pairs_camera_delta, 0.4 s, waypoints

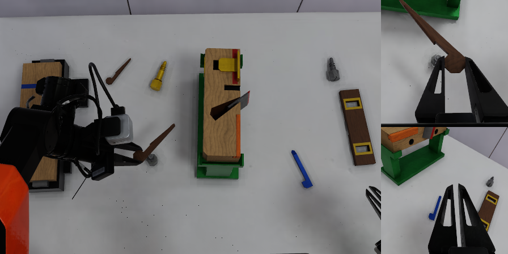R 294 107 698, -53 -73 43, 80 -60 -3, 6. L -102 54 817, 73 23 64, 7 91 -41, 21. Camera 913, 0 -30 -95

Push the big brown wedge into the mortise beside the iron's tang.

R: position x=-25 y=-39 z=-7 rotation rx=-0.9 ry=-0.9 rz=-9.4 grip=-1 | L: position x=+22 y=+5 z=-13 rotation rx=-2.0 ry=+6.0 rz=+7.3 grip=-21
